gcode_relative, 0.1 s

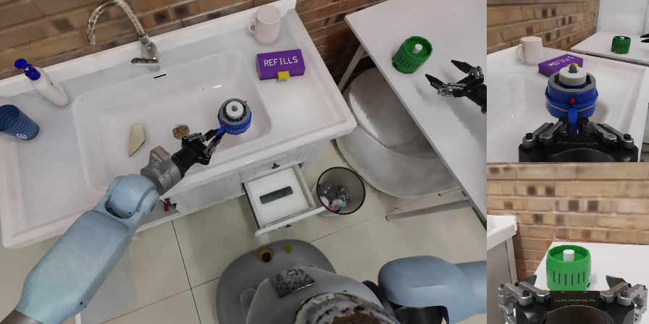R 494 -676 621, 95 16 -27, 17 -99 0, 103. L 511 25 639, 45 -78 -43, -86 -50 0, 14. Camera 201 73 1339, 28 -10 -95, -34 -94 0

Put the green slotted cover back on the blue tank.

T1 G91 G1 X12.7 Y1.5 Z-5.4 A0.0 B0.0 C0.0 S103.6
T2 G91 G1 X0.0 Y0.0 Z0.0 A0.0 B0.0 C0.0 S0.0
